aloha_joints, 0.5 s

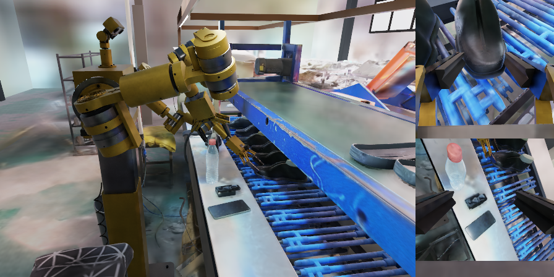R joints 17 62 16 -114 84 93 31, 383 -148 274, 44 32 -84, 87 -38 32, 91. L joints 44 78 -28 -68 -12 43 -42, 656 76 10, 65 -47 -60, -58 -82 1, 67. Camera 204 -1148 644, 13 93 -34, 99 -14 0
[0.763, 1.368, -0.480, -1.193, -0.211, 0.745, -0.739, 0.74, 0.300, 1.090, 0.271, -1.996, 1.458, 1.632, 0.545, 1.00]

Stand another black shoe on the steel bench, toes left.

[0.754, 1.340, -0.471, -1.196, -0.254, 0.720, -0.700, 0.38, 0.300, 1.090, 0.271, -1.996, 1.458, 1.632, 0.545, 1.00]
